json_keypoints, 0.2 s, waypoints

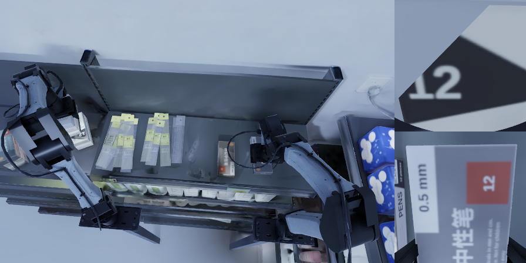R 250 -226 79, 24 4 -97, 7 -100 -3, 65. L 332 525 114, 4 0 -100, 43 -90 2, 63. Camera -114 1 930, 47 2 -88, 7 -100 1
{"right": {"points": [221.2, -231.3, 195.7, 246.8, -183.4, 80.4, 253.1, -268.7, 78.1]}, "left": {"points": [327.0, 525.2, 234.3, 349.6, 488.1, 115.0, 314.4, 562.9, 113.7]}}

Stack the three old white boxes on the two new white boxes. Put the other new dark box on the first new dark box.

{"right": {"points": [220.4, -164.8, 202.7, 249.1, -133.5, 86.5, 250.2, -193.8, 86.2]}, "left": {"points": [321.3, 515.0, 195.5, 342.0, 492.1, 75.7, 313.2, 545.1, 75.8]}}
